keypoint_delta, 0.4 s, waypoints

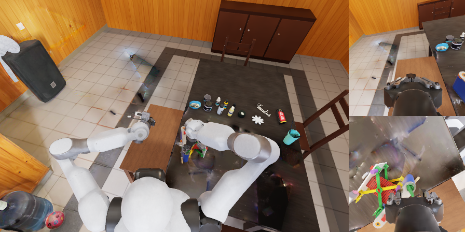R 105 1011 534, -7 99 9, -72 1 -69, 52. L -136 911 728, 10 60 79, 96 14 -23, 0. Camera 1162, 2 77 63, 100 -2 0

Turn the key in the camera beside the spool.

R505500506466499512516499468 L500500500500500500500500500
